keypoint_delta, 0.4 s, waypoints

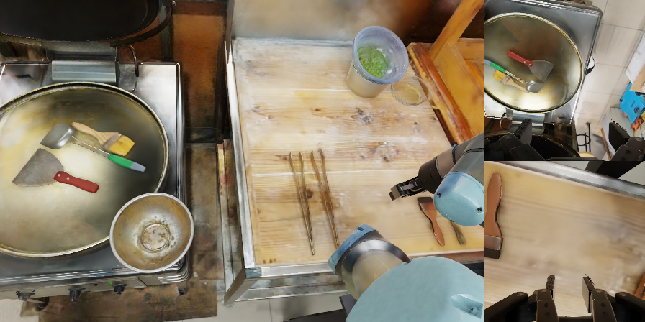R 479 669 308, -4 99 12, -95 -1 -30, 34. L -530 337 182, -12 87 48, -97 0 -24, 87. Camera 830, 10 87 49, 99 -12 0

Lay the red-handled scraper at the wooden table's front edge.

R336499516490501500506502486
